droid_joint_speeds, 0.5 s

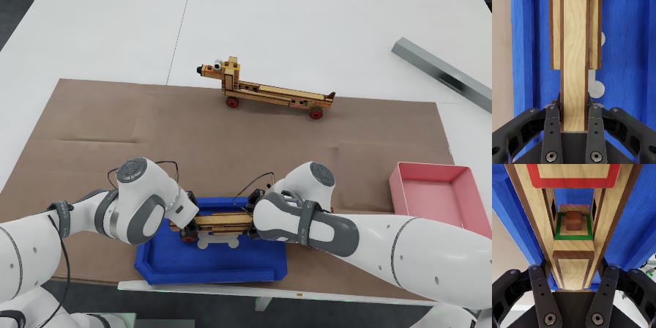R joints 52 -5 -6 -144 48 151 91, 330 3 74, -4 47 -88, -100 -9 -1, 64. L joints -39 -23 1 -160 -23 146 67, 319 146 74, 3 -30 -95, -100 -9 0, 32. Camera 0 -1 975, 51 1 -86, 6 -100 2

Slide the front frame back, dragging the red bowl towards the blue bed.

[0.01, 0.05, 0.02, 0.06, -0.07, -0.02, 0.07, 0.72, -0.01, 0.01, 0.02, 0.02, -0.01, -0.02, 0.05, 1.00]
